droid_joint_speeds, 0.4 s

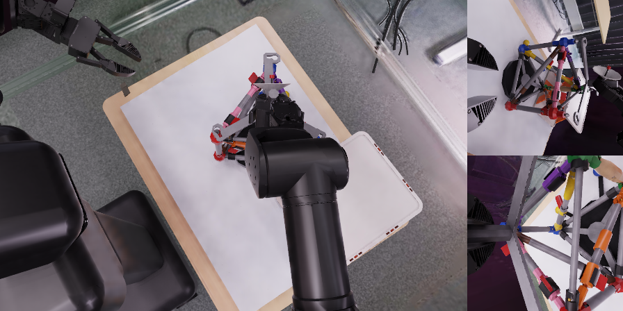R joints -103 -32 87 -96 74 -54 11, 508 38 327, 34 55 -76, -85 53 0, 20. L joints -49 124 -89 -134 62 -21 -27, 297 301 271, 56 -69 -45, -78 -63 0, 31. Camera 270 -193 1102, 13 21 -97, 85 -53 0

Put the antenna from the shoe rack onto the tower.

[0.01, 0.02, 0.00, 0.00, -0.01, 0.00, 0.02, 1.00, 0.00, 0.00, 0.00, 0.00, 0.00, 0.00, 0.00, 0.66]
